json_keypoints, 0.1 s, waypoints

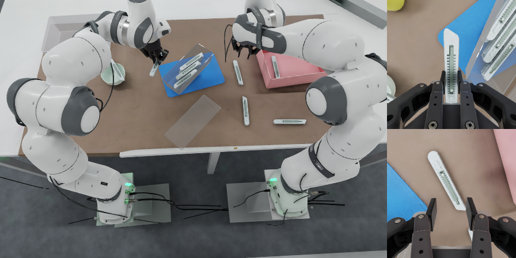R 565 -229 126, -1 0 -100, -33 -94 1, 41. L 548 182 128, 1 -3 -100, -36 -93 2, 22. Camera -156 20 1026, 37 0 -93, -4 -100 -2
{"right": {"points": [566.0, -228.7, 246.5, 574.6, -200.2, 126.2, 554.6, -258.2, 126.7]}, "left": {"points": [547.6, 184.6, 247.8, 540.8, 162.0, 128.3, 556.1, 201.2, 127.5]}}

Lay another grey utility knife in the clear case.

{"right": {"points": [575.5, -303.6, 255.4, 581.1, -274.1, 135.2, 569.5, -334.3, 135.5]}, "left": {"points": [554.7, 128.4, 248.6, 548.9, 120.3, 128.6, 559.8, 137.0, 128.6]}}
